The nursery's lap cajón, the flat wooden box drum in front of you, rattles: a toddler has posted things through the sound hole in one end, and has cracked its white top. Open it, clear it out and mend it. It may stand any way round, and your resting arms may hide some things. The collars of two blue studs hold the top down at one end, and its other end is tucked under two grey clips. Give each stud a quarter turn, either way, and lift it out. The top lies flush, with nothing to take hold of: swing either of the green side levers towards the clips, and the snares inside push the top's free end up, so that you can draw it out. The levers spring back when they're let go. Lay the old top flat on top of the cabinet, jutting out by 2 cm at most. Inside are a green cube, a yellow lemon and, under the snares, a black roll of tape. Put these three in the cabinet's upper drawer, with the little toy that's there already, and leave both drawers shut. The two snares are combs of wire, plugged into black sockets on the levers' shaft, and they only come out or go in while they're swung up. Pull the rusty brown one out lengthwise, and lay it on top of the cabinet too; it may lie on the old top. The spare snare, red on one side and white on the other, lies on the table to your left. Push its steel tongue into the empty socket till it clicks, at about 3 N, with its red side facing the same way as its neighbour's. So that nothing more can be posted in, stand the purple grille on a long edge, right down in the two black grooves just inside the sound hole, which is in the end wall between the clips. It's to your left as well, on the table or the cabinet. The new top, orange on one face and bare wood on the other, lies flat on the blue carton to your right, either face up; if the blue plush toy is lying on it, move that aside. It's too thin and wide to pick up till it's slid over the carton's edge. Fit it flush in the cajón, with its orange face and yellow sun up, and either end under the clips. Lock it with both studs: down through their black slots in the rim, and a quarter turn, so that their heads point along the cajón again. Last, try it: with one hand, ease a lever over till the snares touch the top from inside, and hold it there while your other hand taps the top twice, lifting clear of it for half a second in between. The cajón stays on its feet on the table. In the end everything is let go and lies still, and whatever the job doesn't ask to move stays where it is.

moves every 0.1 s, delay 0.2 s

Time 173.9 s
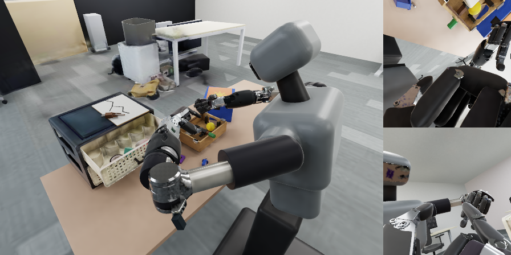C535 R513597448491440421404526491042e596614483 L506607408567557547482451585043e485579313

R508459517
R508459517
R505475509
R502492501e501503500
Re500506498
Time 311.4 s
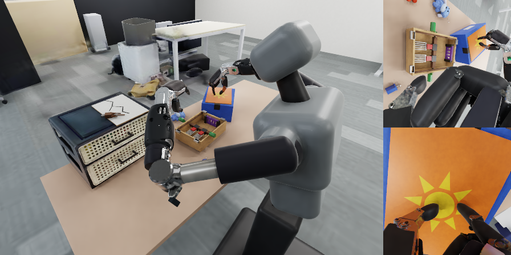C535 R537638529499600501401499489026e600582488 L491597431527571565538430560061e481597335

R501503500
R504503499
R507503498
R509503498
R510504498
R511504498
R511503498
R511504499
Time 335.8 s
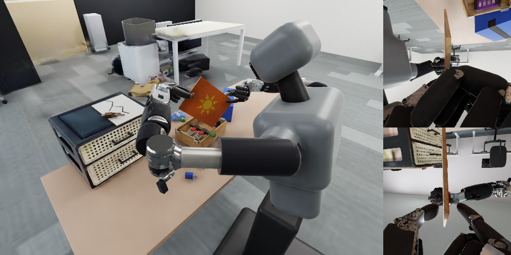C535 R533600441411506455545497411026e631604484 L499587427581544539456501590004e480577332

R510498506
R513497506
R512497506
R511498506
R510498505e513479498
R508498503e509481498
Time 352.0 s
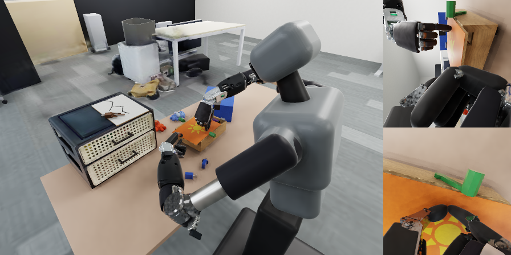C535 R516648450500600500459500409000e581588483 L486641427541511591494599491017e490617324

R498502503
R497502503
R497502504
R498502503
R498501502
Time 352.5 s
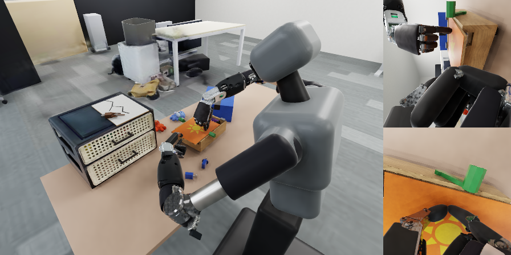C535 R515649451500600500460500409000e580589483 L486641427541511591494599491017e490617324

R498501502
R499501502
hold
hold
hold
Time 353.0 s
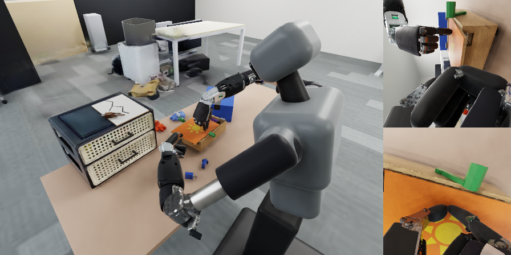C535 R515649451500600500460500408000e580588482 L486641427541511591494599491018e490617324

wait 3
R500487502
R500473502
R499478500
R499493500
hold
hold
L499502498499502504500e497495499
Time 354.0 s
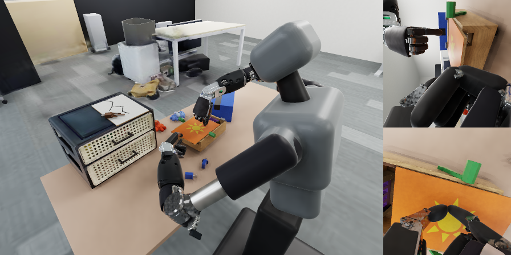C535 R514642452500600500459501409000e581585483 L486641427541511591494599491018e490616323

L496509491495507515500e491483498
L489516481490512528500e485467496
L479519470486516534500e483457495
L471518462484516533500e487455493
L469513463485513528500e492461493
L478507473489508518500e496475495
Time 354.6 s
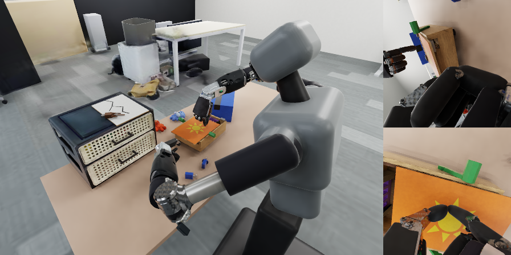C535 R514642452500600500459501409000e581585483 L479649415546548575447582480018e485603322

L490502489496503507500e499489498
L498500498
hold
hold
hold
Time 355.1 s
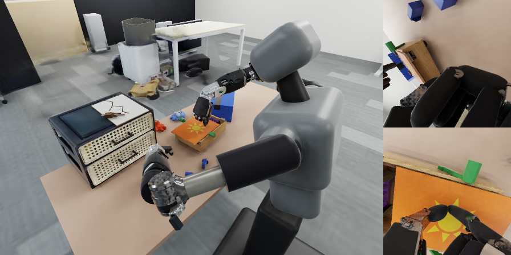C535 R514642452500600500459500409000e581585483 L474651409543561566433571478018e483594320

hold
L499499503500501501500e499499502
L502498509502505504500e498499508
L506496518505511508500e496497515
L509494525506516511500e494495522
L512493529506521514500e494492527
L515492530506525516500e494489531
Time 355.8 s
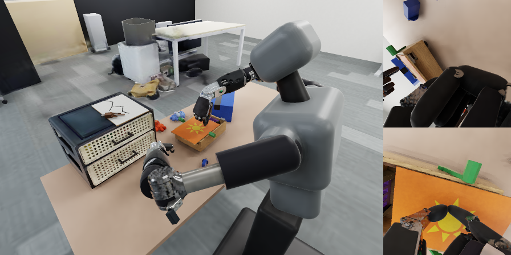C535 R514642452500600500459500409000e581585483 L475650415546563563423564492018e482592326

L517491528505528517500e495486533
L516491525503530517500e497484533
L514492520501530517500e499483532
L511494515500527516500e501483528
L508495510498523515500e502484523
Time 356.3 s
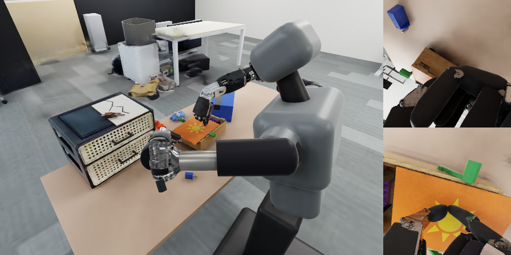C535 R514642452500600500459500409000e581585483 L483646428553574542416537540018e480586341

L505496507497517512500e502487518
L502497504498510507500e502492511
L501499502500504502500e501497504
hold
hold
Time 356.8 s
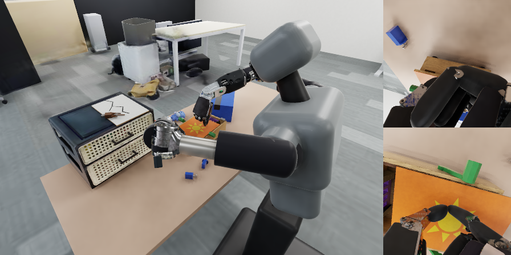C535 R514642452500600500459500409000e581585483 L485644431548584526425525561018e480580349

hold
hold
L500500500500500500480
L500500500500500500480
hold
hold
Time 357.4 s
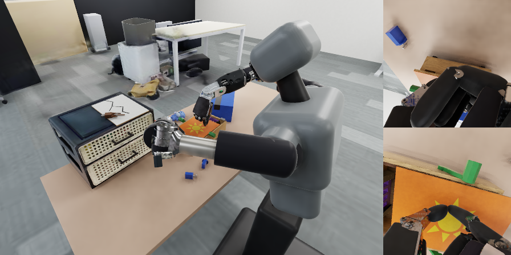C535 R514642452500600500459500409000e581585483 L485644431548584526425525561004e480580350

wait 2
L500501500
L500503500
L501504500
L501505500
L500505500
L500505500
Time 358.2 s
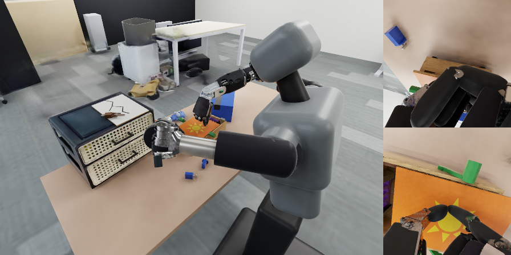C535 R514642452500600500459500409000e581585483 L486645431549583526425525561000e480581350

L500505500
L500505500
L500504500
L500503500
L500502500
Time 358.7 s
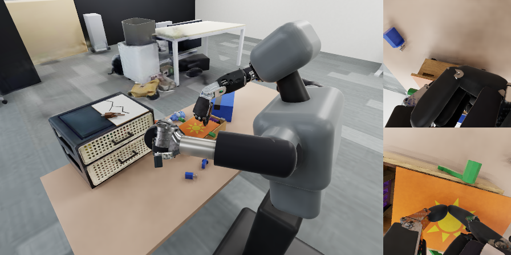C535 R514642452500600500459500409000e581585483 L486647431549583526425525561000e480582351

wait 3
L500501501
L501500502
L502500503
L503500503
L503499503
L503499504
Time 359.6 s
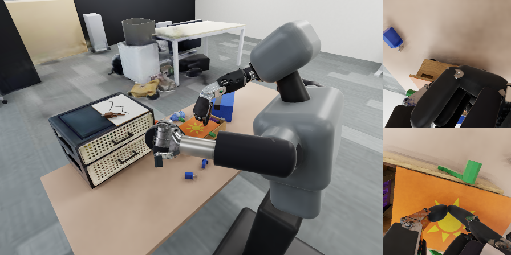C535 R514642452500600500459500409000e581585483 L486648432548584526425525561000e481582351

L503499504
L502499504
L502498504
L503498504
L503498504
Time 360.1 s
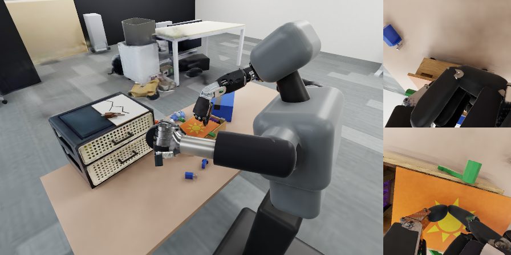C535 R514642452500600500459500409000e581585483 L488648433548584526425525561000e481583353

L503499504
L503499504
L502499504
L502498504
L503498503
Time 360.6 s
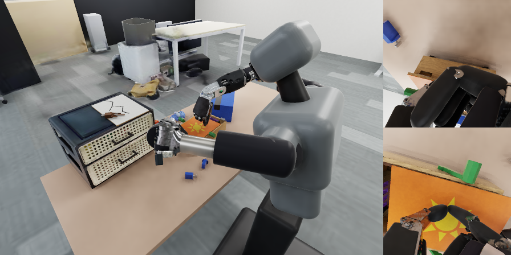C535 R514642452500600500459500409000e581585483 L489648435548584526425525561000e481583354

L503499504
L503499504
L503499504
L502498504
L503498504
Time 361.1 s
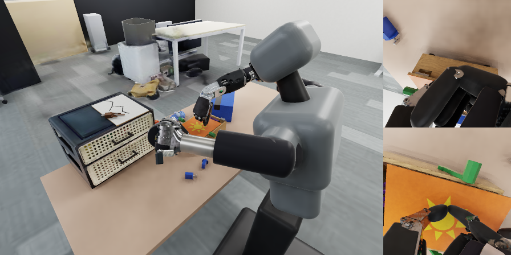C535 R514642452500600500459500409000e581585483 L490648436548584526425525561000e481583355

L503499504
L503499504
L503499504
L502498504
L503498504
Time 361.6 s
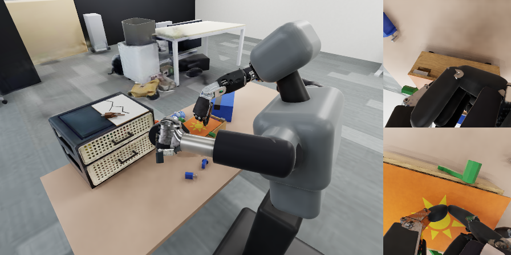C535 R514642452500600500459500409000e581585483 L491648438548584526425525561000e482584356

L503499504
L503499503
L502499503
L502498504
L503498504
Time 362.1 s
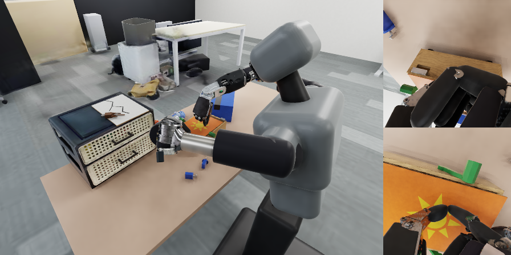C535 R514642452500600500459500409000e581585483 L492648439548584526425525561000e482584357

L502499503
L502499503
L503499503
L502499503
L502499503
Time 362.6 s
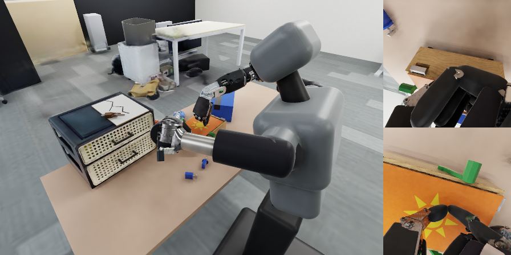C535 R514642452500600500459500409000e581585483 L493648440548584526425525561000e482584358

L503498504
L503498504
L503499504
L502499504
L502498504
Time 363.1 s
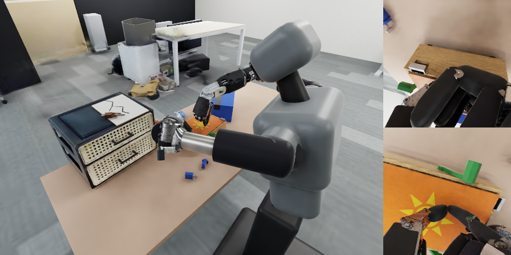C535 R514642452500600500459500409000e581585483 L494648442548584526425525561000e483585359

L502498502
L501499501
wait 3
L505494506
L509488512
L507491509
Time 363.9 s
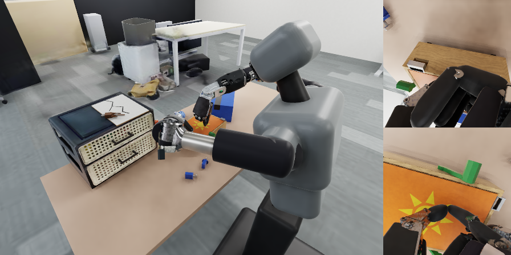C535 R514642452500600500459500409000e581585483 L496647443548584526425525561000e483585361

L502497503
L500500500
hold
L500502500
L500503500
L499504499
L499505499
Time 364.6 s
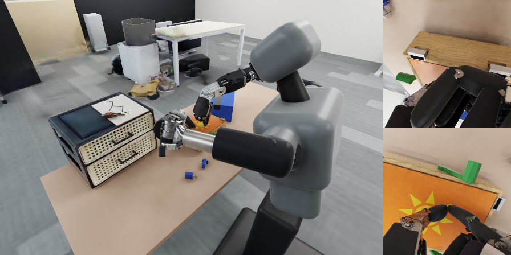C535 R514642452500600500459500409000e581585483 L498645446549583526425525561000e484584362

L499504500
L500504500
L500504500
L499504499
L499504500
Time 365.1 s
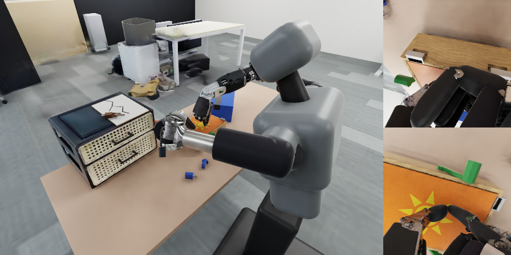C535 R514642452500600500459500409000e581585483 L498647446549583526425525561000e484585363

L499504500
L500503499
L499504499
L500505500
L500504500
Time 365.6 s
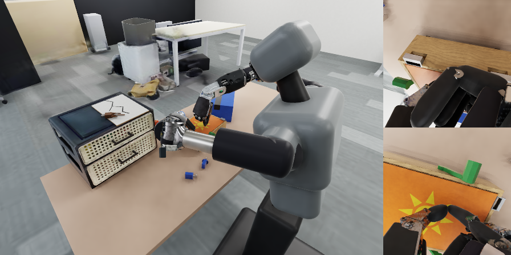C535 R514642452500600500459500409000e581585483 L497648446549583526425525561000e484586363

L500500500
hold
L500500499
hold
L500482499
L500464498
L500473500
L500492500
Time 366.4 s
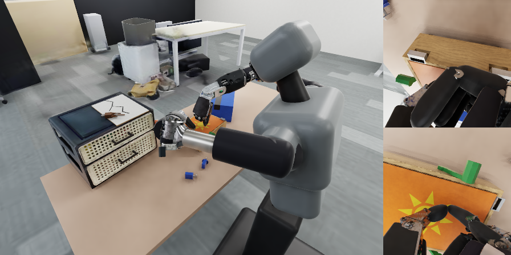C535 R514642452500600500459500409000e581585483 L497641445549584526425525561000e483584362

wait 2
L500501499e500501499
L499502497502502499500e499502497
L497503495505505499500e498503493
L495505491507508499500e497505489
L495507486509510498500e496507486
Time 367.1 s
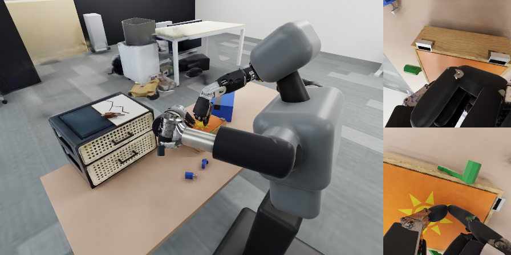C535 R514642452500600500459500409000e581585483 L497639445550582527427523565000e483582359

L496508482510512498500e495508483
L496510477509514498500e496509481
L497511473509516498500e496509480
L498512467509518499500e497508478
L499513462508520500500e497508477
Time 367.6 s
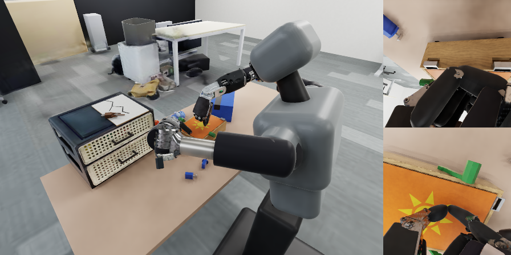C535 R514642452500600500459500409000e581585483 L495643436559576528444513582000e481585352

L500515458507522500500e498507477
L500515455505522499500e499506478
L500515453503521500500e500505478
L500515453503521500500e500505479
L499513455502520500500e501504482
